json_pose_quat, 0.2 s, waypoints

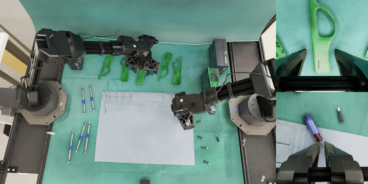R -25 -177 25, 8 -35 -93, -98 -22 0, 5. L 177 33 13, 0 1 -100, -22 -98 -1, 50. Camera -236 27 890, 33 2 -94, 5 -100 0
{"right": {"position": [-0.025, -0.177, 0.025], "rotation": [0.114, 0.767, -0.615, 0.144], "gripper": 0.005}, "left": {"position": [0.177, 0.033, 0.013], "rotation": [0.003, -0.994, 0.109, 0.001], "gripper": 0.050}}

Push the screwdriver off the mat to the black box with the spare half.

{"right": {"position": [-0.016, -0.210, 0.023], "rotation": [0.121, 0.762, -0.617, 0.154]}, "left": {"rotation": [0.004, -0.994, 0.109, 0.002], "gripper": 0.049}}
